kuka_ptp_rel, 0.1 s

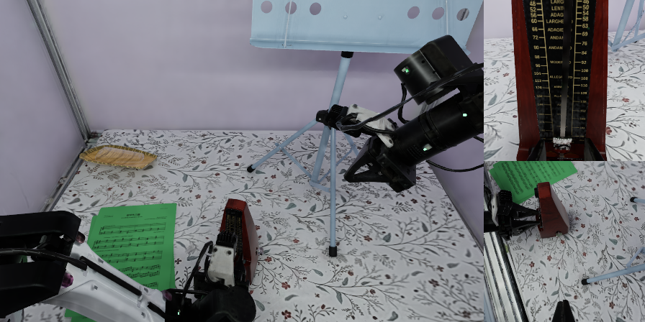R joints 37 81 98 -75 -20 -26, 220 -165 312, 22 56 -80, 93 -37 -1, 0. L joints -81 110 46 30 -66 -33, 208 38 87, 95 -21 -23, -21 -98 0, 30. Camera -165 8 671, 76 2 -65, 2 -100 -1

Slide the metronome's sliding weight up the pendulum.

L: PTP_REL {A1 0.00, A2 -0.12, A3 0.00, A4 -0.27, A5 0.05, A6 -0.17}
L: GRIP(23.1)
